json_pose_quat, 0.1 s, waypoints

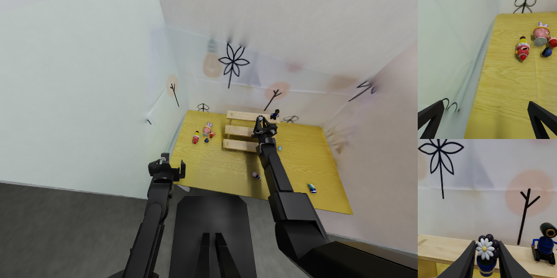R 606 -239 211, 98 1 19, 0 -100 3, 27. L 402 205 150, 82 10 -56, 2 -99 -15, 99. Base. Camera 220 26 676, 50 0 -86, 0 -100 0
{"right": {"position": [0.606, -0.239, 0.211], "rotation": [0.008, 0.635, 0.012, 0.773], "gripper": 0.027}, "left": {"position": [0.402, 0.205, 0.150], "rotation": [0.072, -0.882, 0.026, -0.466], "gripper": 0.099}, "base": [0.000, 0.000, 0.000]}

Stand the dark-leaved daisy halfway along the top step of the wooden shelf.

{"right": {"position": [0.614, -0.231, 0.211], "rotation": [0.007, 0.620, 0.035, 0.784], "gripper": 0.010}, "left": {"position": [0.402, 0.206, 0.150], "rotation": [0.074, -0.882, 0.027, -0.466]}, "base": [-0.001, 0.000, 0.000]}
